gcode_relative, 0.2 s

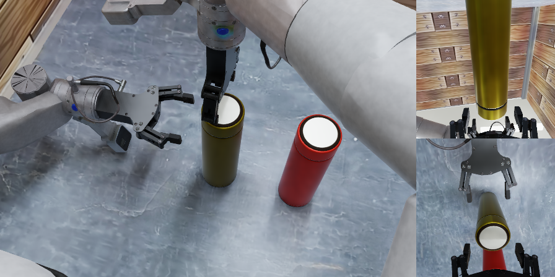R 467 -23 270, 1 -1 -100, 100 -4 1, 70. L 466 43 173, 3 -100 9, 100 3 1, 69. Camera 85 -114 865, 46 13 -88, 28 -96 1

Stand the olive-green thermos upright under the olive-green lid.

M2
